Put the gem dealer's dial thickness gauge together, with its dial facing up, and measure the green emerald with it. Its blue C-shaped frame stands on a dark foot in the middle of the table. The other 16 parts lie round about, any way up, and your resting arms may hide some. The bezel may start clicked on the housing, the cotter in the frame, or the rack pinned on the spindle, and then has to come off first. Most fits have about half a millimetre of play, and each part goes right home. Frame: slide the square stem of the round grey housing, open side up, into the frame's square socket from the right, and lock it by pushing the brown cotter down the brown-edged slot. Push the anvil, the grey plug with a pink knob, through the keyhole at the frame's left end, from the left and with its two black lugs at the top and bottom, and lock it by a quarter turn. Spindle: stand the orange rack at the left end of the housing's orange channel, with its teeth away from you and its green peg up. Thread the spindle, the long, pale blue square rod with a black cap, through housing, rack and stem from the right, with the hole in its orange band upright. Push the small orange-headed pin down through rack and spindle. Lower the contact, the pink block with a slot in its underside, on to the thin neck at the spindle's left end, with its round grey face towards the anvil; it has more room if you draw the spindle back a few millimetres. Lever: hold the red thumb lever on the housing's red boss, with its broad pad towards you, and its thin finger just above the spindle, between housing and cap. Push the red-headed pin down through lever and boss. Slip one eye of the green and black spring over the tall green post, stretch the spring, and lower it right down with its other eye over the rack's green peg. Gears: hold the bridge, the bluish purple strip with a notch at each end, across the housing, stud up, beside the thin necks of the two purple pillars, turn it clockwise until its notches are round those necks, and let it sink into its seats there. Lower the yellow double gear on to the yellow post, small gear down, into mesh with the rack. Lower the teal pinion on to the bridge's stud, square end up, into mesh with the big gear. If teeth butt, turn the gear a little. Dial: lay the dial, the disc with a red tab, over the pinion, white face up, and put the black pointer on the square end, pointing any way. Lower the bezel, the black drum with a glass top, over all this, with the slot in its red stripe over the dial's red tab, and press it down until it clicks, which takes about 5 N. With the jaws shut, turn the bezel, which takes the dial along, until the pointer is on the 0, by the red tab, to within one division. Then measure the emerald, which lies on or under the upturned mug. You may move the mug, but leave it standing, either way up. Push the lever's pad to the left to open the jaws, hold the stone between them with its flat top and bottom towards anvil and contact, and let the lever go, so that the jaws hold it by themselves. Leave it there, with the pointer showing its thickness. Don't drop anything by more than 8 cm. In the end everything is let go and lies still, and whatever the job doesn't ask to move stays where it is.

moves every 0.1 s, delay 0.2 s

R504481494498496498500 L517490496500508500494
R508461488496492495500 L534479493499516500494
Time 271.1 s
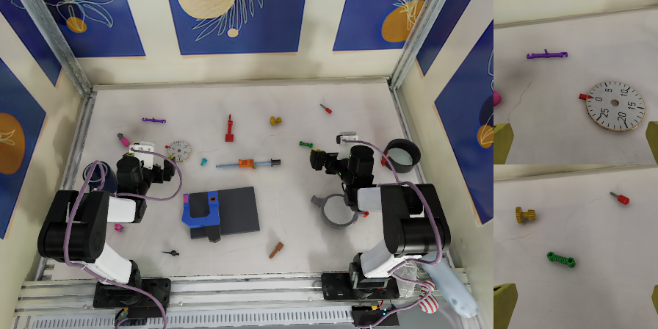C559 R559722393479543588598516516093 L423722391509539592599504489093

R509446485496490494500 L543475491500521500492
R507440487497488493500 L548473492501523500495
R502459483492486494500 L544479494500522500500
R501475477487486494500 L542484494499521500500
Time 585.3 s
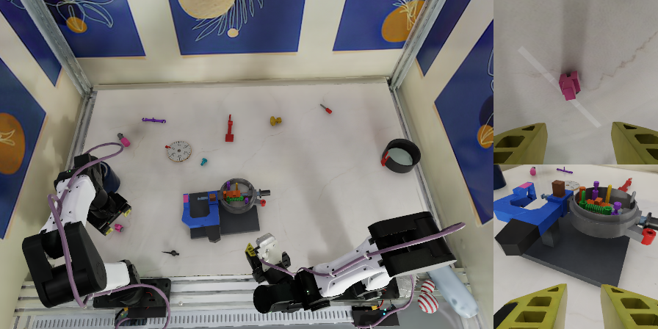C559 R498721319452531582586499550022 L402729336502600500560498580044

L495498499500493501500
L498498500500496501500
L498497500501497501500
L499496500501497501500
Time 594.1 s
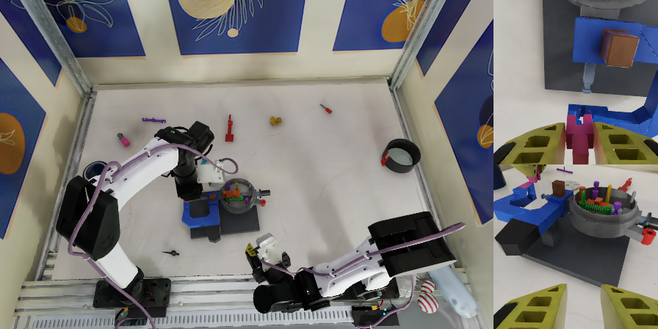C559 R498721319452531582586499550022 L456719353499600499520499402017

L508507502500510499490
L507505502500508499490
L505504501500506499490
L505503499499505500490
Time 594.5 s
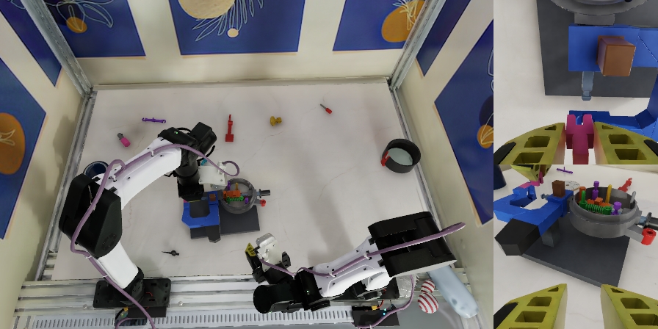C559 R498721319452531582586499550022 L457720353499600499515499401017

L504502499499505500490
L504502499499505500490
L504502499499504500490
L503501499500504499490
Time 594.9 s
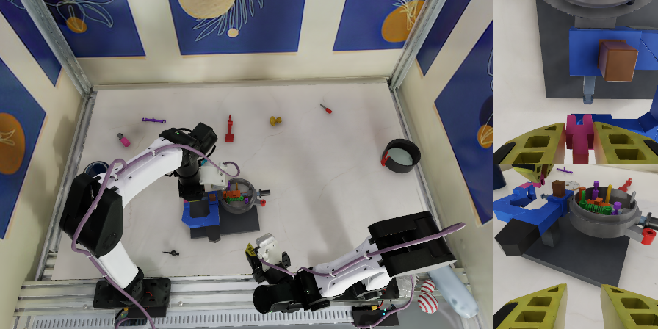C559 R498721319452531582586499550022 L457721353499600499514499401017

L503500500
hold
hold
hold
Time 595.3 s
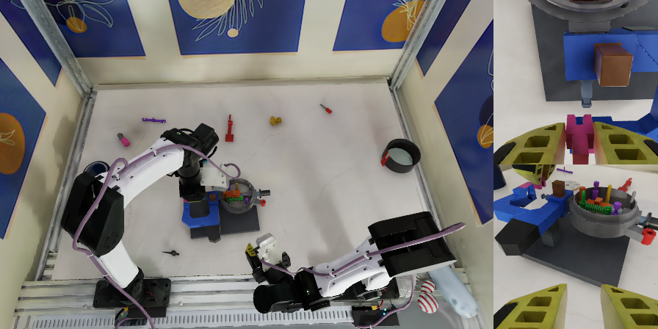C559 R498721319452531582586499550022 L458721353499600499510499401017

hold
L502501499
L505502497500499499490
L505502497
L505503495
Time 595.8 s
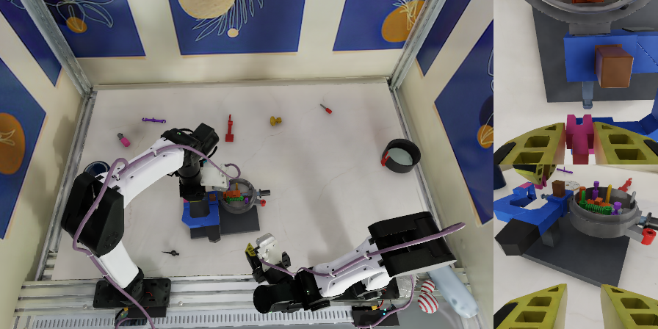C559 R498721319452531582586499550022 L458721353499600499509499400017

L504504495498498499490
L503503495498497499490
L502503497498497499490
L502502497498497499490
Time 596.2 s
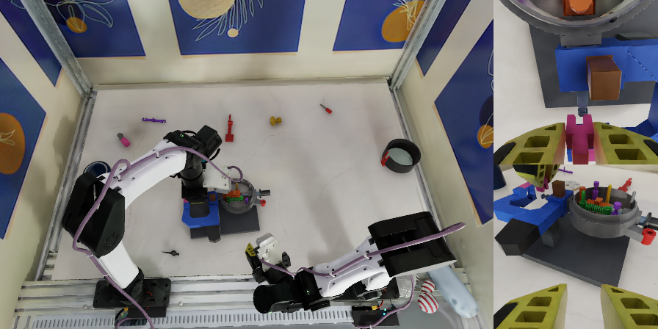C559 R498721319452531582586499550022 L459722353499600499507500400017

L502502497498497499490
L502502497498497499490
L502502497498497499490
L501502497498497499490
L501502497
L501502498
hold
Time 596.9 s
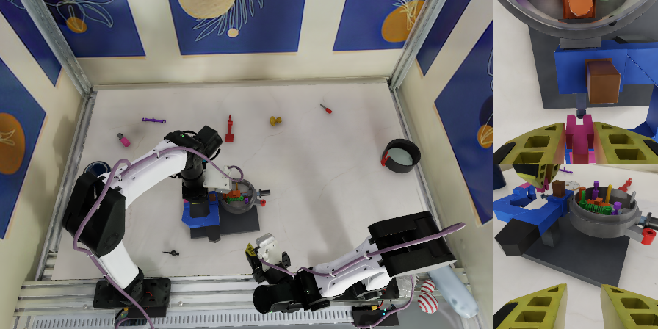C559 R498721319452531582586499550022 L460722352500600499509499400017

hold
hold
hold
hold
